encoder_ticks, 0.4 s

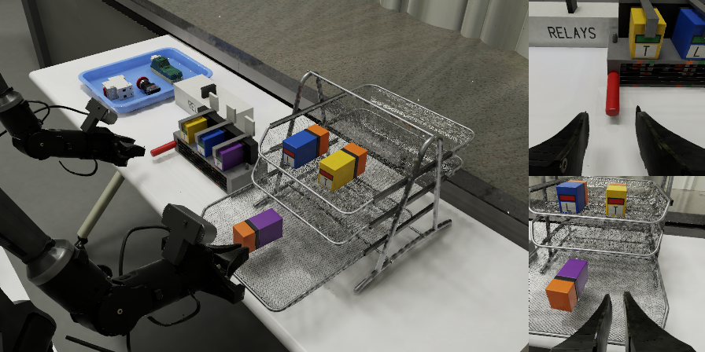R joints -36 76 -13 -54 -57 22, 307 -339 152, 96 11 -26, 13 -99 8, 7. L joints -44 111 -34 -55 -51 14, 362 133 58, 90 4 -43, 5 -100 2, 41. Camera 4 -789 704, 49 63 -61, 79 -61 1
1642,2913,1904,1439,1404,2301,7,1542,3315,1661,1419,1465,2205,41

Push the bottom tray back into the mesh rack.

1566,2944,1907,1389,1398,2337,0,1540,3319,1667,1432,1449,2206,40
